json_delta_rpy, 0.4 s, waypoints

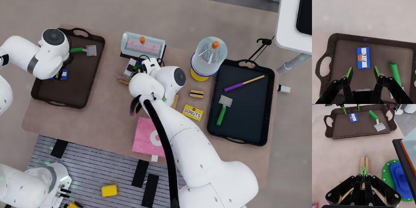R 540 124 45, 7 64 -76, 99 -11 0, 4. L 507 471 63, -6 34 -94, 98 18 0, 73. Camera 232 -73 1048, 21 5 -98, 22 -98 0

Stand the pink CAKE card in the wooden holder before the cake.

{"right": {"position": {"x": 1.5, "y": 1.2, "z": -0.2}, "rotation": {"roll": 0.1, "pitch": 0.0, "yaw": 0.0}, "grip": 0.03}, "left": {"position": {"x": 0.1, "y": 0.0, "z": 0.2}, "rotation": {"roll": 0.0, "pitch": 0.1, "yaw": 0.0}, "grip": 0.83}}
